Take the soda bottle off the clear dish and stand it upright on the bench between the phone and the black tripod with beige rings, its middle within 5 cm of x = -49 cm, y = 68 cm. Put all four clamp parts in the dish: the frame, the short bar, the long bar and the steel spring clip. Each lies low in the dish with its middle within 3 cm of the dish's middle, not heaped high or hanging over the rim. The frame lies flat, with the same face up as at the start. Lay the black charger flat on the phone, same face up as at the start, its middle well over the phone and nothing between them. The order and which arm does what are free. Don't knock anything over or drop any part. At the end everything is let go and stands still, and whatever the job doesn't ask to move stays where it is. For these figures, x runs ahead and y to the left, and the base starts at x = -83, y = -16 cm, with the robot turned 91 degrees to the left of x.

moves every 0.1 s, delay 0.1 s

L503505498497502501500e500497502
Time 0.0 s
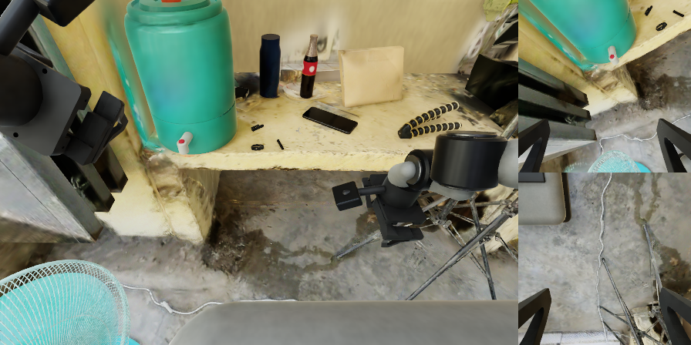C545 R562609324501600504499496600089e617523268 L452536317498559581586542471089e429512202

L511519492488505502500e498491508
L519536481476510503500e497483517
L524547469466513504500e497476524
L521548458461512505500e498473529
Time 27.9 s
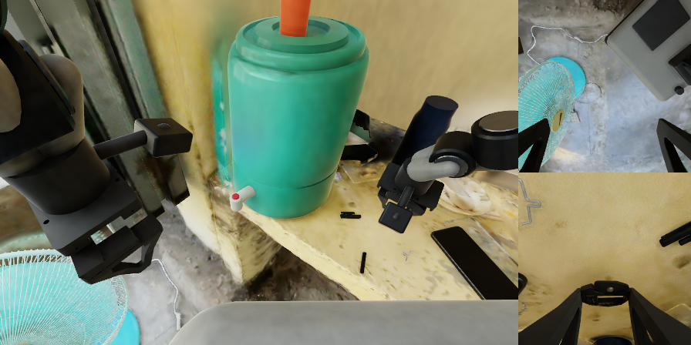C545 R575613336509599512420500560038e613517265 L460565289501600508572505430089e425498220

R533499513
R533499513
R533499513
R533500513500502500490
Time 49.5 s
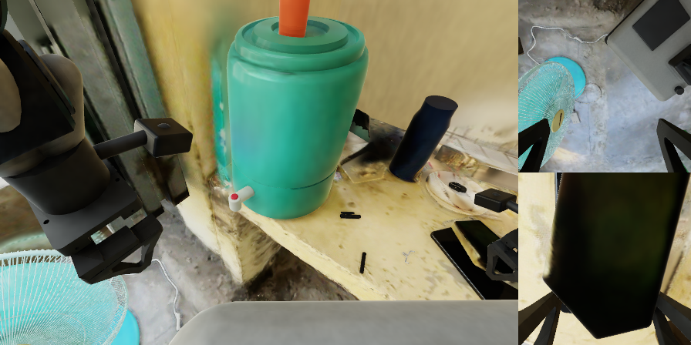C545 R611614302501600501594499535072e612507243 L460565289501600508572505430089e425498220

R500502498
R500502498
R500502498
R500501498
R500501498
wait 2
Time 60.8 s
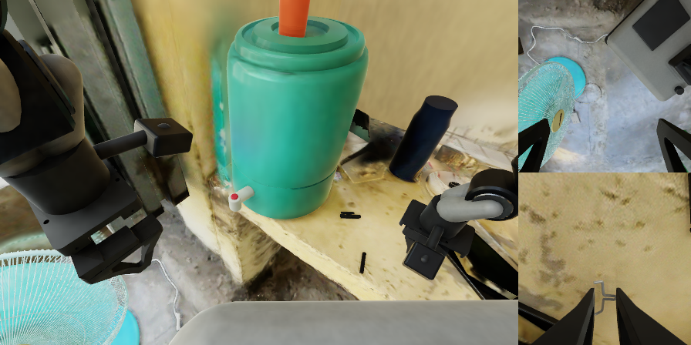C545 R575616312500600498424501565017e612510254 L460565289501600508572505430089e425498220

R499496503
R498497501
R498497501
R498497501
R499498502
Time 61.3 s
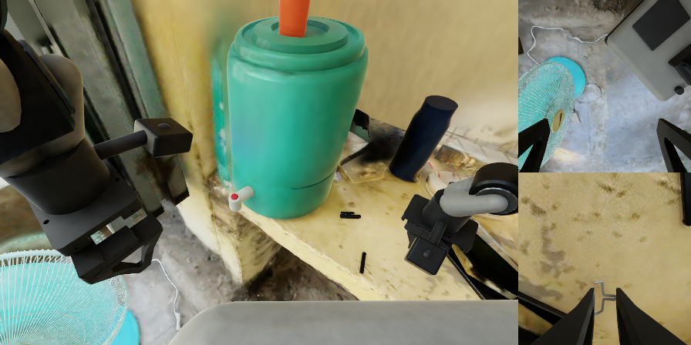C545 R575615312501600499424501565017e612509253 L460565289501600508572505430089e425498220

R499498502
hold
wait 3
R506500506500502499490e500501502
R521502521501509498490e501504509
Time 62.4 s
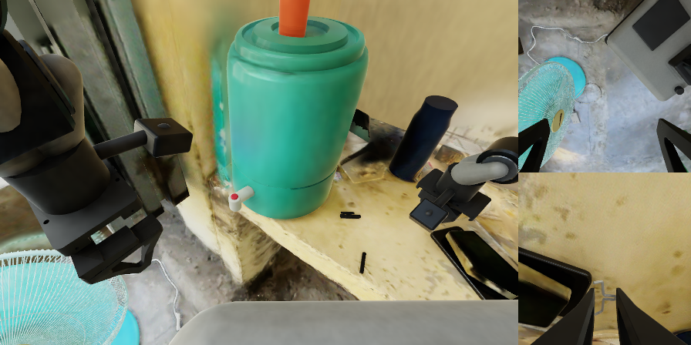C545 R589613328504600502441501580017e613512258 L460565289501600508572505430089e425498220

R562509544500536501490e502524526
R552510532500532503490e501523522
R540512520499526504490e500520517
R524511509498517504490e500514511
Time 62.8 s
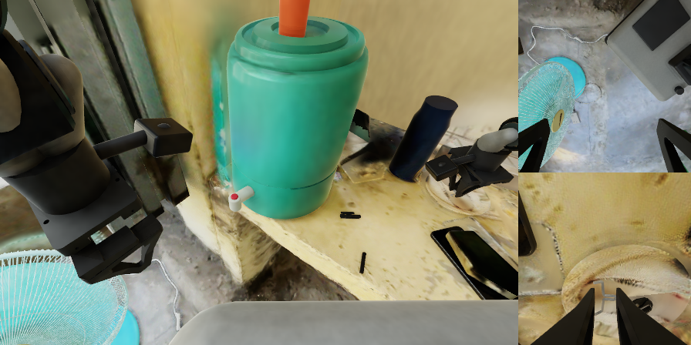C545 R616614349503600502489499599017e613520268 L460565289501600508572505430089e425498220

R509507502499507502490e500507505
R502504499
R501502500
R502502500
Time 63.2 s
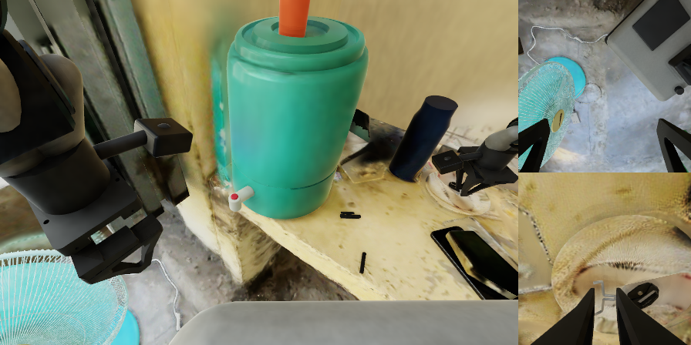C545 R620616350501600500499500600017e613523270 L460565289501600508572505430089e425498220

R502502500
R501502499
R501501499
hold
hold
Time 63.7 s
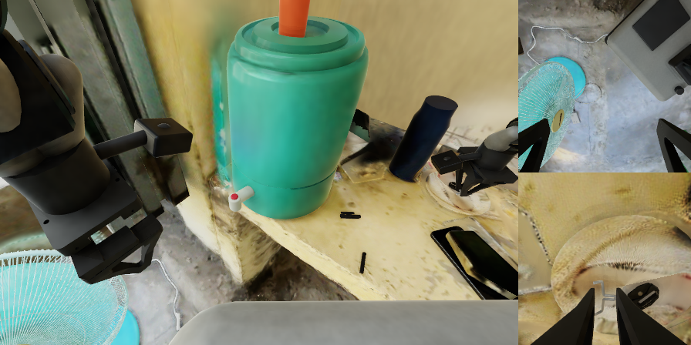C545 R620616350501600500500500600017e613523270 L460565289501600508572505430089e425498220

R502507500
R502515500
R501516499
R499511499
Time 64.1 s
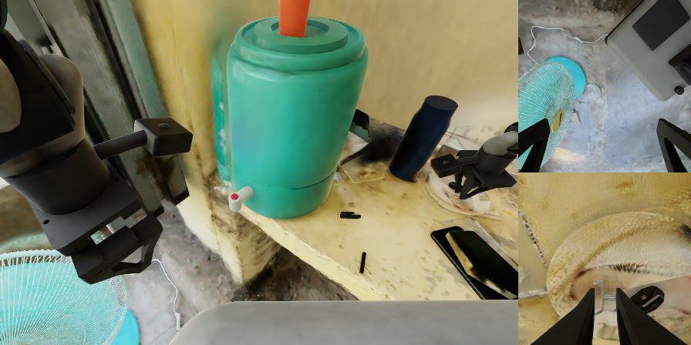C545 R621620350501600500500500600017e613524271 L460565289501600508572505430089e425498220

R499505501
R501503501
hold
R500500501
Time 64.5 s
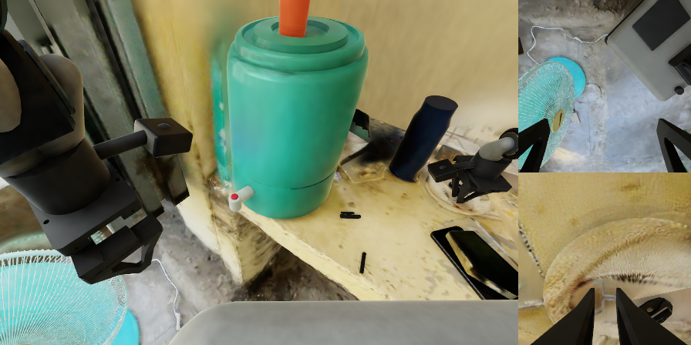C545 R621622350501600500500500600017e613526272 L460565289501600508572505430089e425498220

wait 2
R500500501500500500514
R500500500500500500506
R500500500500500500505
hold
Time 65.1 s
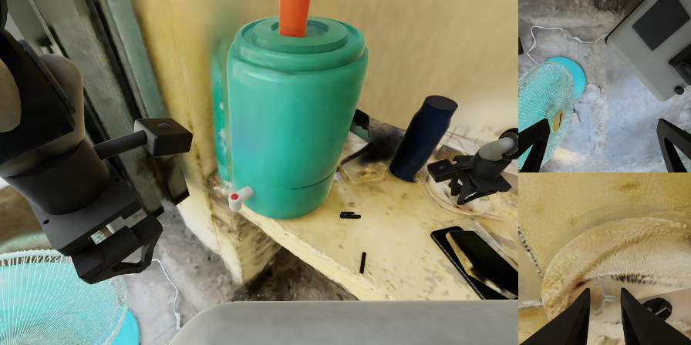C545 R621622350501600500500500600025e613526272 L460565289501600508572505430089e425498220

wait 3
R500492500
R500485500
R498480500
R500477500
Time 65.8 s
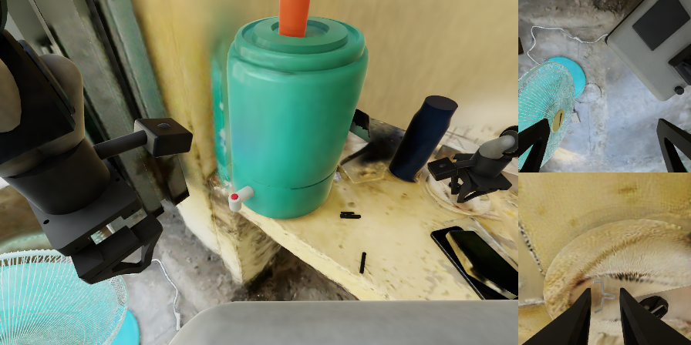C545 R620620350501600500500500600023e613525271 L460565289501600508572505430089e425498220

R500478499499500500540
R499479499499500500540
R494472492500500500540
R490465486500500500522
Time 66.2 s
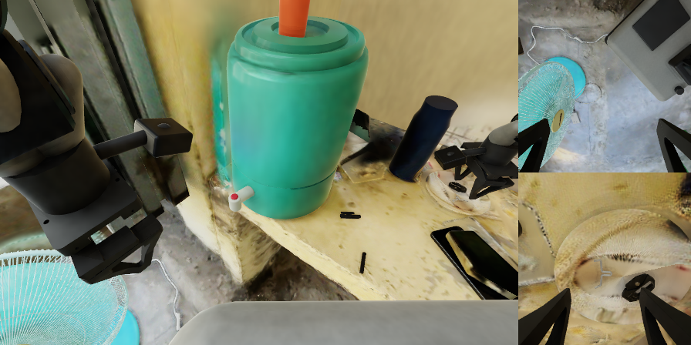C545 R620612350501600500499500600062e613521268 L460565289501600508572505430089e425498220

R491461482500501500510
R493461481
R491463480
R490463480
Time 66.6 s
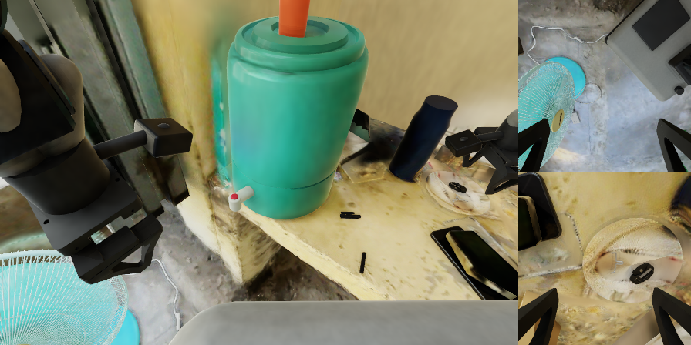C545 R615598344501600501499499600077e614512260 L460565289501600508572505430089e425498220

R494477488
R499491494
R501501496
R500502497
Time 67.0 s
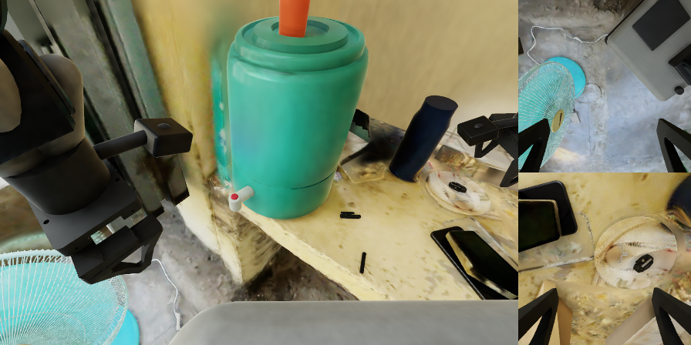C545 R614589341501600502499498600077e613508253 L460565289501600508572505430089e425498220

R500502497
R500502497
R500502497
R500501498
hold
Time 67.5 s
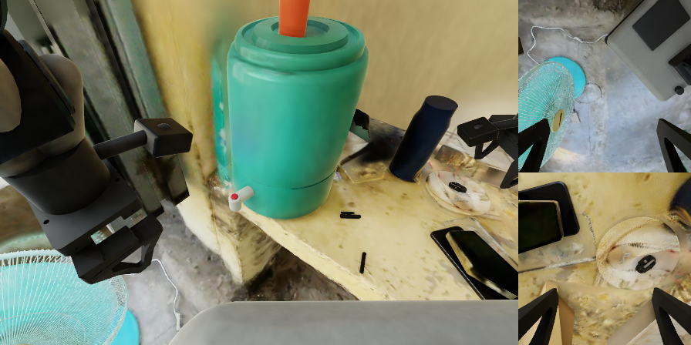C545 R614589340501600501500499600077e613508254 L460565289501600508572505430089e425498220

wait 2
R498502501500498499500e500500501
R494506504501494497500e500502504
R487512508502486494500e499503508
R476516513504479491500e498505512
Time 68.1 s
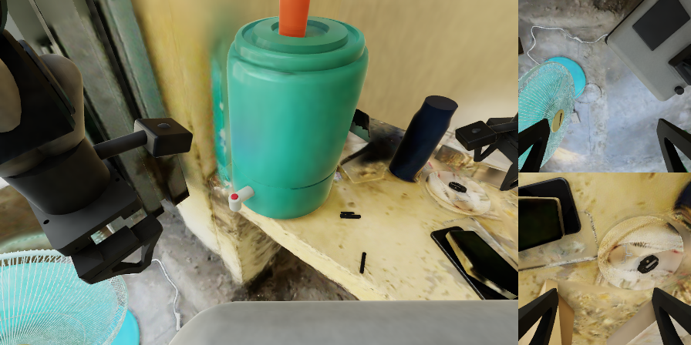C545 R614591340505600501496499600077e613508255 L460565289501600508572505430089e425498220

R465520515505472490500e497506515
R456519519507466490500e496506517
R449519517508463490500e495506518
R440519514508460492500e494506519
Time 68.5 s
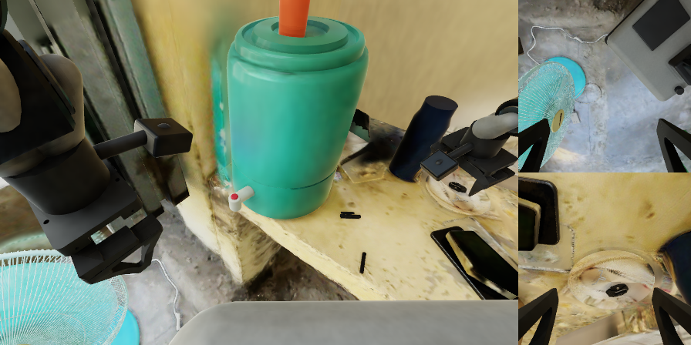C545 R604600344516598509464498593077e612510259 L460565289501600508572505430089e425498220

R434518509507458493500e493506520
R433517503507458494500e492505520
R432516496506458495500e492504518
R436514490504461497500e492504517
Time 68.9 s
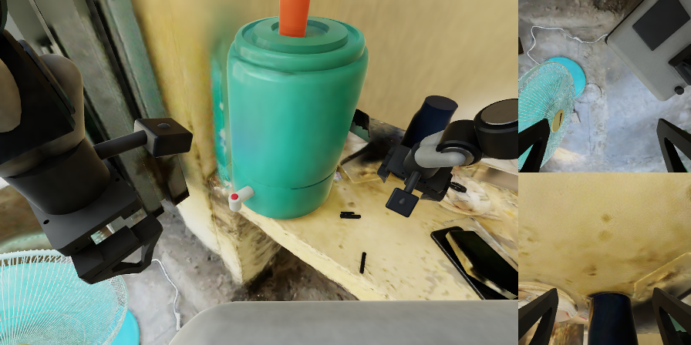C545 R578610346516594529416498554077e610513267 L460565289501600508572505430089e425498220

R443510488503466498500e492503515
R453508486503471498500e493501512
R464506487502478499500e494501509
R478502492501486500500e496500505
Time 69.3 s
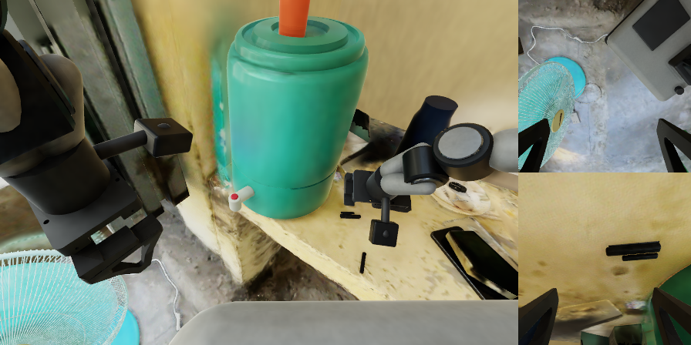C545 R559615342506593537401500516077e607515273 L460565289501600508572505430089e425498220

R490498498501494500500e498499502
R496497500
R497498500
R497498500
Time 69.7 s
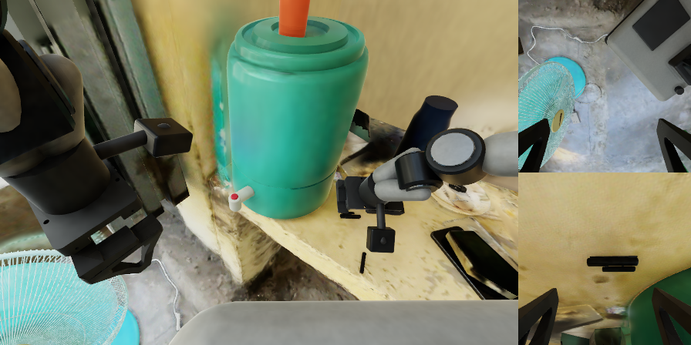C545 R554616339502592538400500506077e606515274 L460565289501600508572505430089e425498220

R497498500
R498498501
hold
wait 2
R498507500500500500489
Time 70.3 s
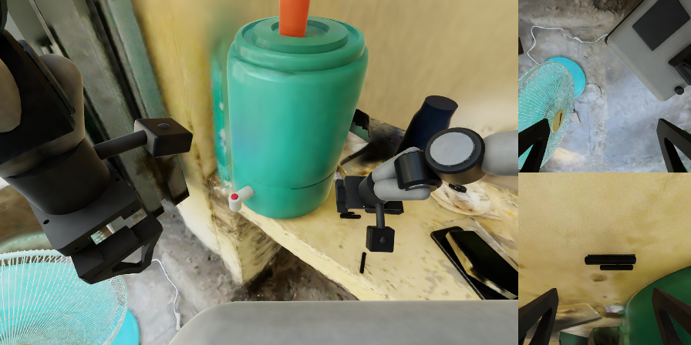C545 R554615340502592538400500505077e606515274 L460565289501600508572505430089e425498220

R496515500500500500489
R497519499500501500493
R502519498
R503514500
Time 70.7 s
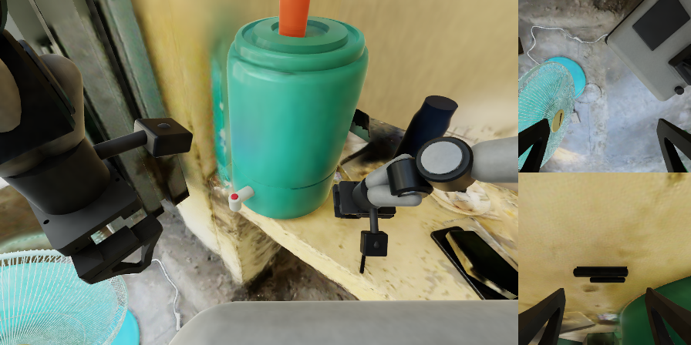C545 R552619339501592539400500503066e606517276 L460565289501600508572505430089e425498220

R503512501
R502509500
R503507500
R503503501500501501494
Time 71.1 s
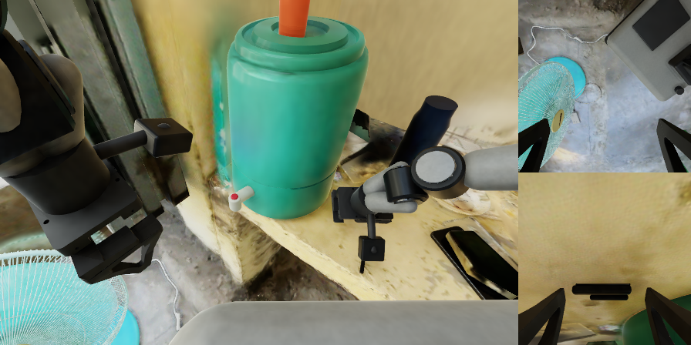C545 R552623339502592539400500504066e605519278 L460565289501600508572505430089e425498220

R503502501500501501494
R503501501500501500492
R503502501
R503501501
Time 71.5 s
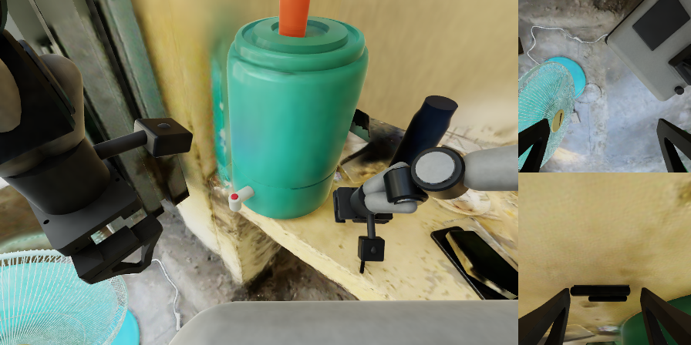C545 R552623339501592539400500504057e605519278 L460565289501600508572505430089e425498220

R503501501
R503501501
R502501500
R501501500500501500471
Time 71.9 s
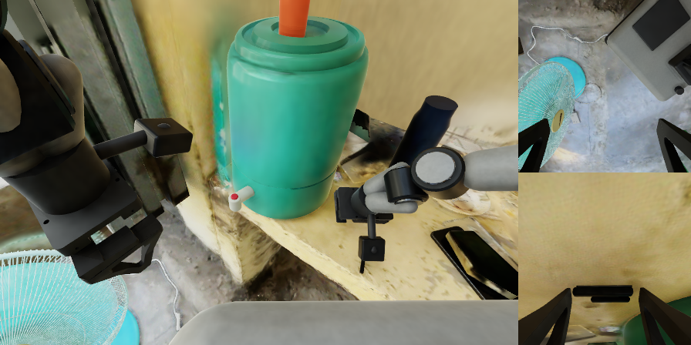C545 R552623339501592539400500504055e605519278 L460565289501600508572505430089e425498220

R500500500500500500471
R500500500500500500480
R500500500500500500480
R500500500500500500480
R500493500
R500486500
R500474500
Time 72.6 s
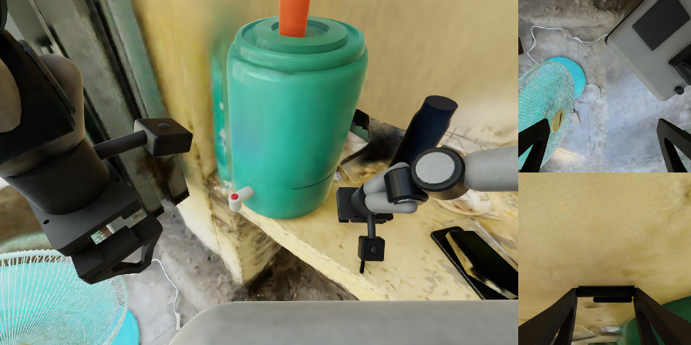C545 R552623339501592538400499505046e605519277 L460565289501600508572505430089e425498220

R499464501
R499458503
R499457504
R499474501
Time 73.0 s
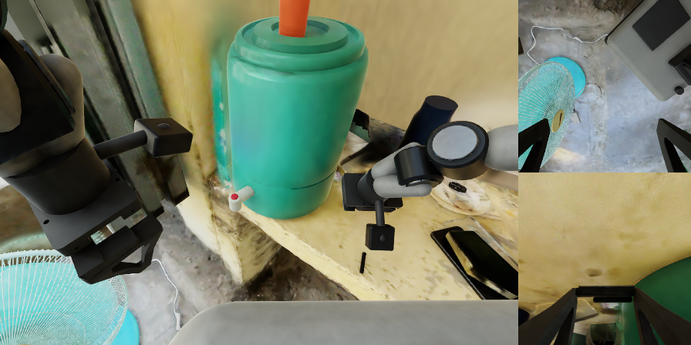C545 R552611339501593537400499505046e606513273 L460565289501600508572505430089e425498220

R499488502
R499498499
R498498499
R498498498
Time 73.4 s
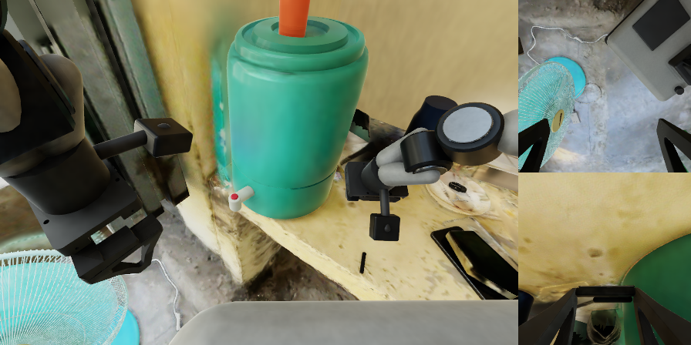C545 R553606340502592539400500505046e606510270 L460565289501600508572505430089e425498220

R498499498
hold
hold
hold
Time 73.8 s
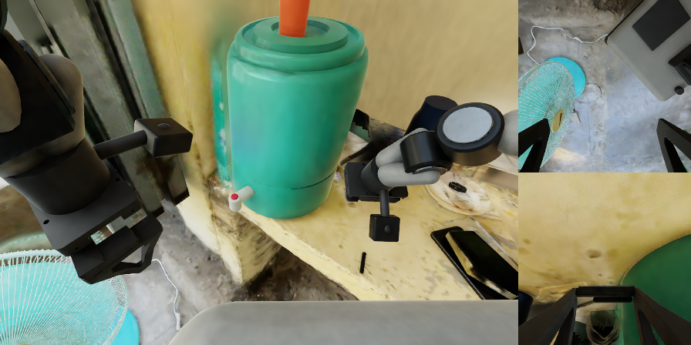C545 R552606339501592539400500504046e606510270 L460565289501600508572505430089e425498220

R508501505500502500490e501502500
R529504518500509501490e505507498
R562509534500519502490e510513496
R596517538500527502490e514517493
R618524527499530501490e515519490
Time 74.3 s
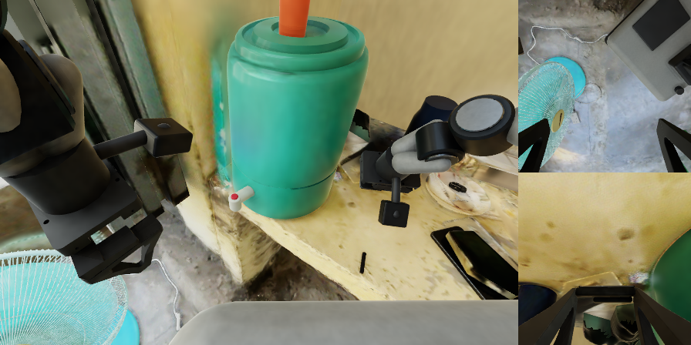C545 R567607349506592539402498520046e609513269 L460565289501600508572505430089e425498220

R627526510498531500490e515518489
R623523496497529499490e513515489
R603518486497523499490e510511491
R565512486499514499490e506507494
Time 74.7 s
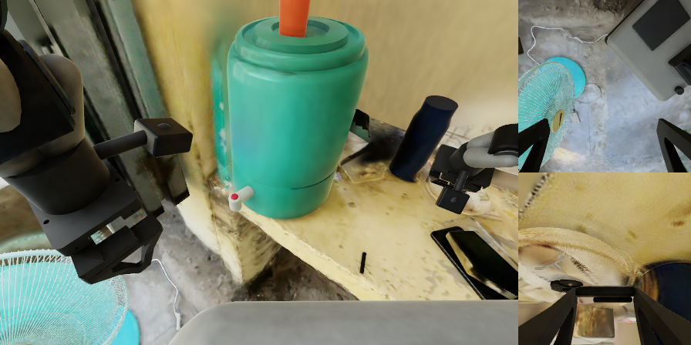C545 R615614354522592532418499557046e614519266 L460565289501600508572505430089e425498220

R525507491499506500490e502503497
R503503500
R499499504
R500499503
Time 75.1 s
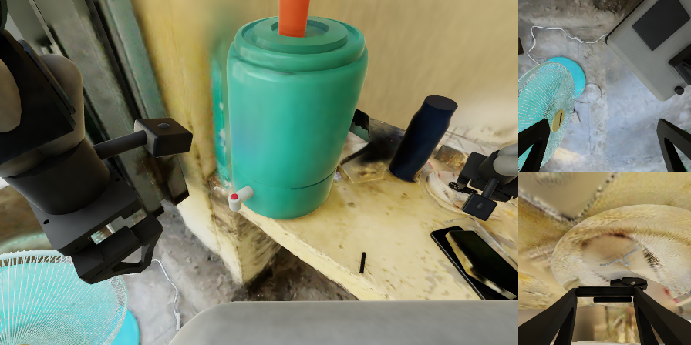C545 R627616351525593529423501564046e615520264 L460565289501600508572505430089e425498220

hold
hold
hold
hold
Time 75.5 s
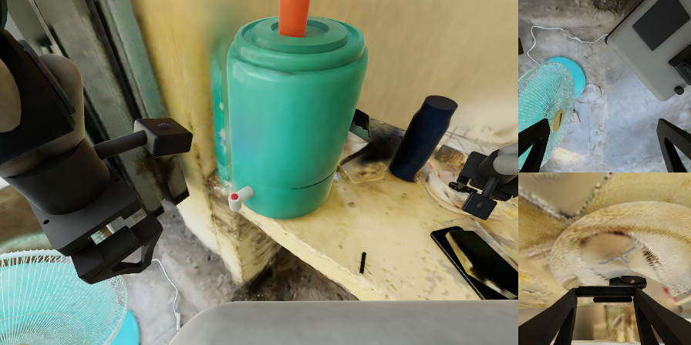C545 R627616351525592529424501565046e615521264 L460565289501600508572505430089e425498220

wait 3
R500507501
R500514503
R499515501
R499511501
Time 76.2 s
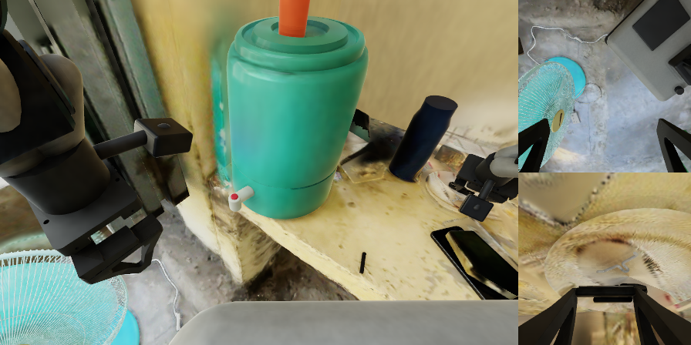C545 R627619351524593528423500564046e615522266 L460565289501600508572505430089e425498220

R501505501
R502503501
hold
hold
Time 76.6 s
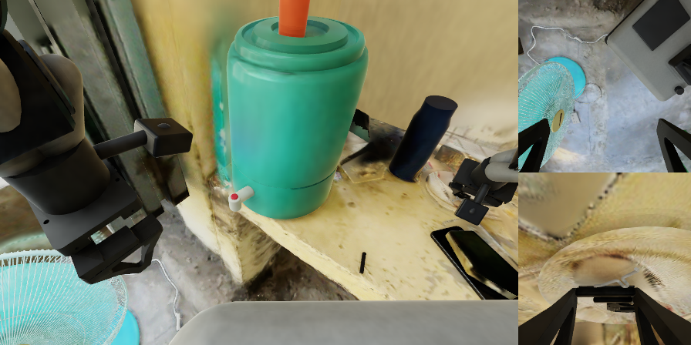C545 R626622351524593528423500564046e615524266 L460565289501600508572505430089e425498220

hold
hold
R501500500501500500514
R500500500501500500506
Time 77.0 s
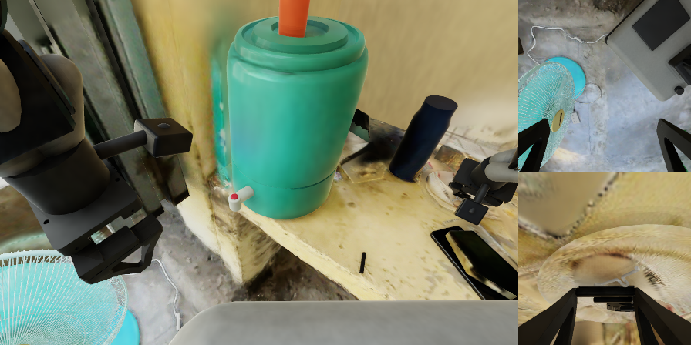C545 R626621352524593529423500564047e615524267 L460565289501600508572505430089e425498220

R500500499500500500505
hold
hold
hold
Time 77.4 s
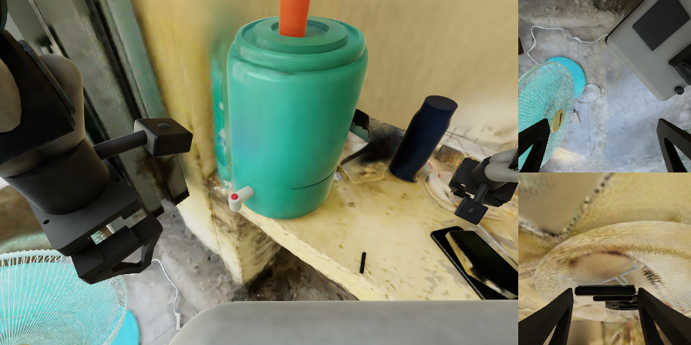C545 R626621352524592529423500564053e615523266 L460565289501600508572505430089e425498220

hold
R500493500
R500486500
R499480500
R500476501
R500477500500500500485
R500478500500500500485
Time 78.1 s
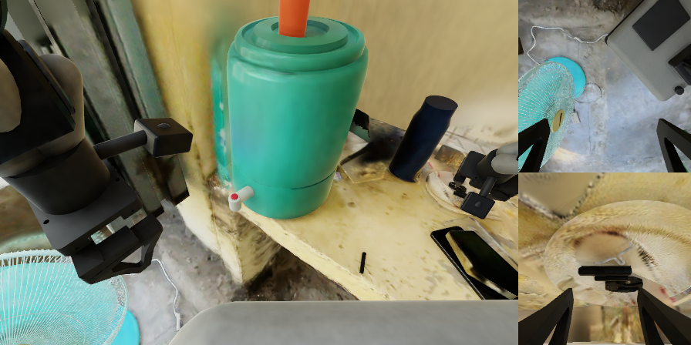C545 R626615352524593529423500564049e615521265 L460565289501600508572505430089e425498220

R500485501501500500492
R499492502
R499498501
hold
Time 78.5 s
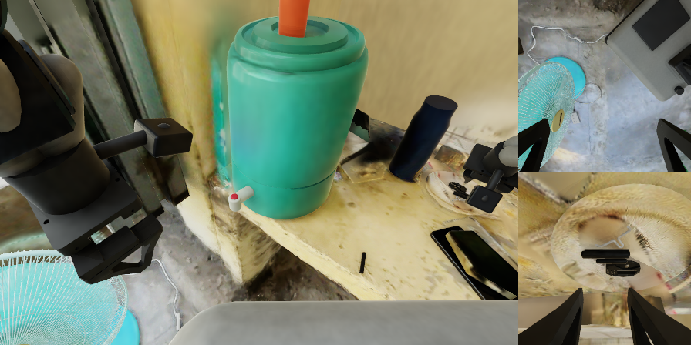C545 R626611352524592529423500564036e615518263 L460565289501600508572505430089e425498220

hold
R499498501
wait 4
R493500500500499500500e500499500
R474503499499497501500e498498501
R448508495498494502500e497497501
R425513486497491503500e496496502
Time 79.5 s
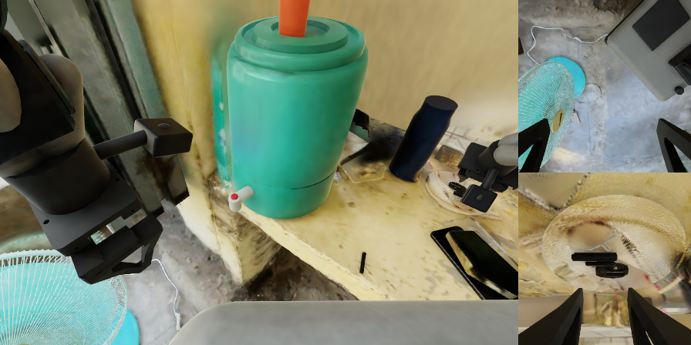C545 R621611351523593530422499563036e614517263 L460565289501600508572505430089e425498220

R406513477496489504500e494495503
R402509465495489505500e493493502
R405504455494490505500e493491502
R413501444493491504500e493491501
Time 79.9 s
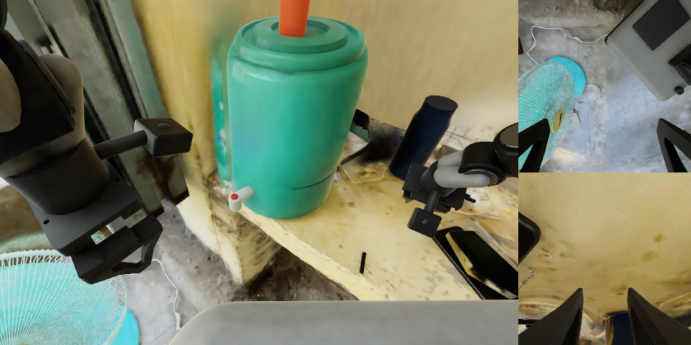C545 R584616339513596526414498551036e612515263 L460565289501600508572505430089e425498220

R425498440492492503500e493491501
R440496443492494502500e494492500
R459495455494496501500e495494500
R477497471496498500500e497496500
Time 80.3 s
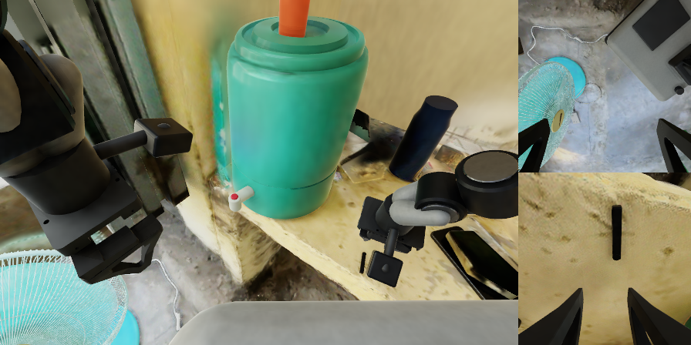C545 R558616318506598516410499544036e610513263 L460565289501600508572505430089e425498220

R493499488e498498500
R499500498
R501501499
R501502498
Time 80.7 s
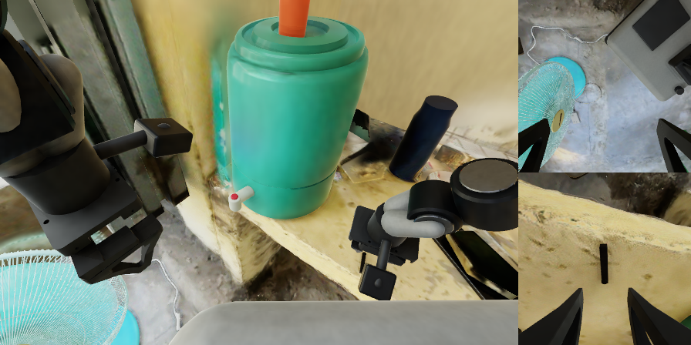C545 R552615311506599514409499542036e610511263 L460565289501600508572505430089e425498220

R501502498
R501502498
R501501499
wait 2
R501508500500498500489
R502515501500497500489
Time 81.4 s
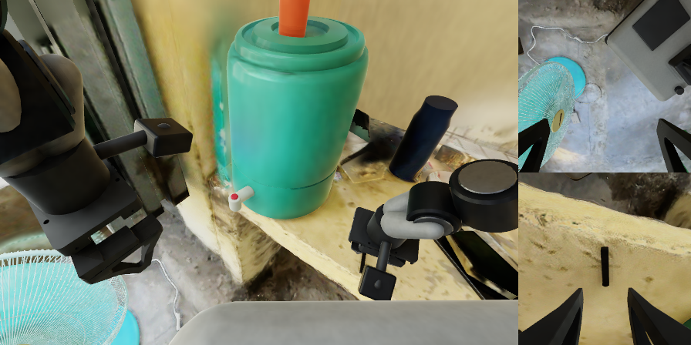C545 R552616310506599513409500542034e609512264 L460565289501600508572505430089e425498220

R501517501501498500494
R499516499
R499513499
R500511501
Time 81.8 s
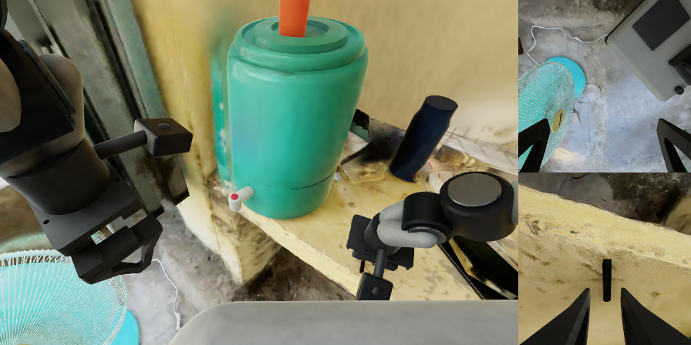C545 R552621311506599514408500540025e609514267 L460565289501600508572505430089e425498220

R500508500
R499506500
R500503501500500501494
R500501501500500501494e497496502
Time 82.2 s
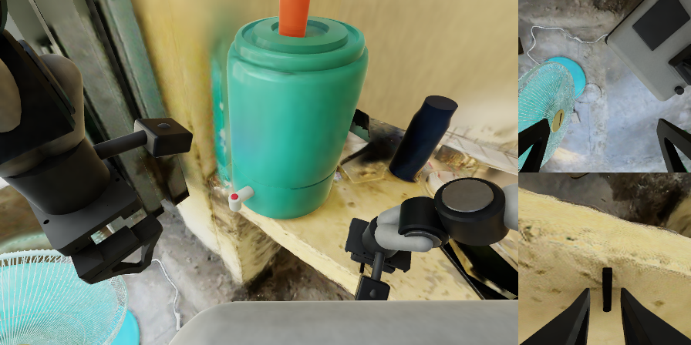C545 R552623311506599514408500540024e609516268 L460565289501600508572505430089e425498220

R500500500500500501491e497496502
hold
hold
hold
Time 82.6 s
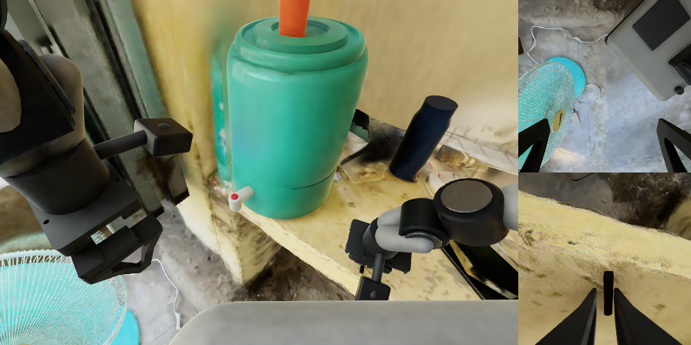C545 R552624310506599513408500540014e608515269 L460565289501600508572505430089e425498220

hold
hold
R501500501500500500486
R501500501500500500486
